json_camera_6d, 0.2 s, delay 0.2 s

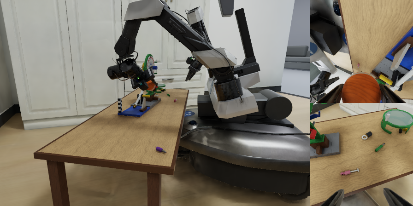R 206 -149 1216, -44 79 43, 45 -22 87, 58. L -23 -83 938, 43 35 83, -85 47 24, 50. Camera 600, 0 -97 -25
{"right": {"position": [0.206, -0.149, 1.216], "rotation": [-0.775, -0.578, 0.254, 0.449, -0.222, 0.865], "gripper": 0.058}, "left": {"position": [-0.023, -0.083, 0.938], "rotation": [0.312, 0.810, -0.496, -0.847, 0.474, 0.241], "gripper": 0.050}}

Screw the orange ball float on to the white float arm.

{"right": {"position": [0.206, -0.148, 1.216], "rotation": [-0.775, -0.578, 0.256, 0.450, -0.222, 0.865], "gripper": 0.058}, "left": {"position": [-0.069, -0.087, 0.921], "rotation": [0.579, 0.697, -0.423, -0.734, 0.671, 0.101], "gripper": 0.008}}
